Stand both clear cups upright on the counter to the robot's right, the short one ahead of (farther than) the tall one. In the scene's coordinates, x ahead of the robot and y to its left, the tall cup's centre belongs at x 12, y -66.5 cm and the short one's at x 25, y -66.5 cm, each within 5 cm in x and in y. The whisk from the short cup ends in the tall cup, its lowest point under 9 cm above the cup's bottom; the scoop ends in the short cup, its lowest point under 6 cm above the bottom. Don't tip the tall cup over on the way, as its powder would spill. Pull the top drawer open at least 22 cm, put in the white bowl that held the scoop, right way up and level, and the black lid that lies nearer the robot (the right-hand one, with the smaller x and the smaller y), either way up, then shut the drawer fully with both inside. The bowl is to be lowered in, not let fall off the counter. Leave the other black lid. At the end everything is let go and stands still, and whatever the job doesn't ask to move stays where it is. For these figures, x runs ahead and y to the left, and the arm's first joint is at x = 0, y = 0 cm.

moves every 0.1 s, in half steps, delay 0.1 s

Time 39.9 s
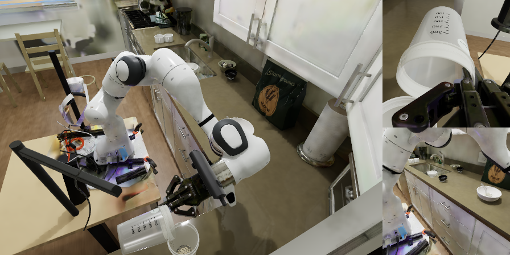C543 R474641320413535465460490591008e454590428

R504514548498520445492
R515514548498518445492
R525516546496518443492
R532516548496518443492
R540516548495518442492
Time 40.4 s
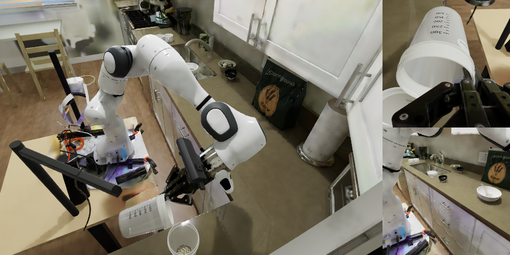C543 R475643328423559475471502596008e447583430

R545516546495518442492
R553516546495518442492
R556516546496518443492
R561516543496518443492
R566516541496518443492
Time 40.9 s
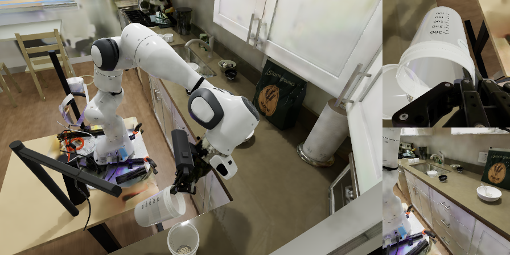C543 R485647337446583483488512599008e437576431

R571518536495520445492
R573520531495520445492
R577522524495520445492
R578524520495520445492
R579526513495520445492
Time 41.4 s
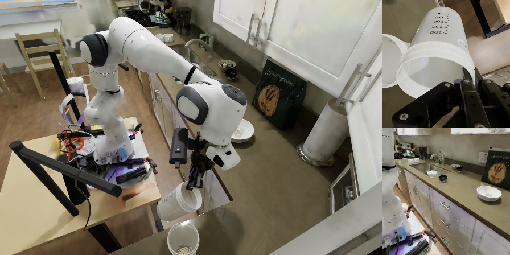C543 R498651341472595486505515599008e430572433

R579526510495520445492
R578528500495520445492
R578530492495520445492
R575534478496520446492
R572538466496520446492
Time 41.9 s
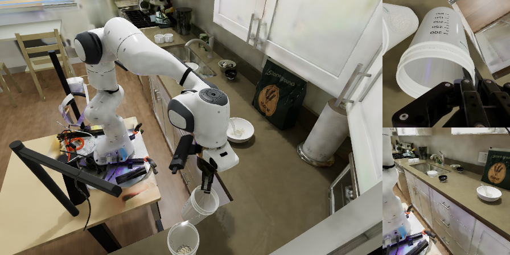C543 R515659341506599486525512596008e427570433

R567542454496520449492
R564546440494518452492
R546536450492510468492
R535540453493504476492
R529542459493500482492
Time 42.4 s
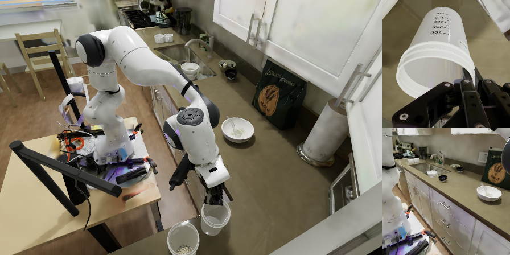C543 R524667334530594483541504591008e429572431

R524546467493498487492
R517552474493496493492
R512544481493494496492
R511536486494492497492
R507518487494492497492
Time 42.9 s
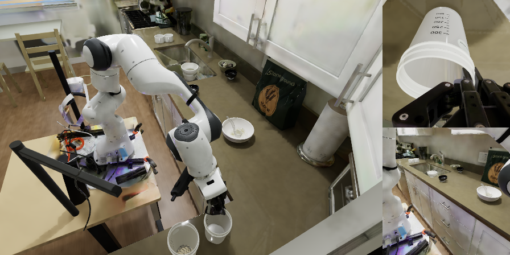C543 R526675332535592482543502590008e434574429

R505508489493492499492
R503508489494492500492
R504508490494492500492
R504508490494492500521
R504506490494494500521
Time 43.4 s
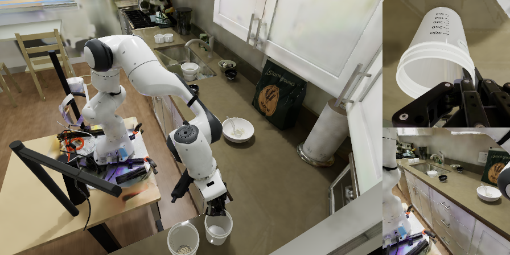C543 R526676331535592481543502590008e434575429

R503506491497494500521
R501504493497496500513
R503498494
R503494497
R506494500
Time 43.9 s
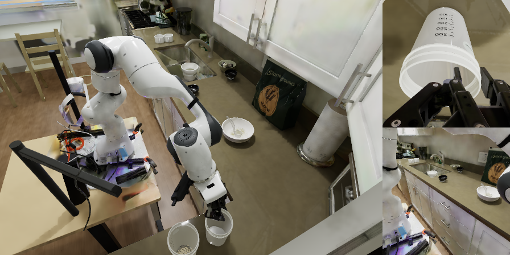C543 R526678330536591480540504592030e435576428

R504494501
R503494500
R503494500
R501496499
hold
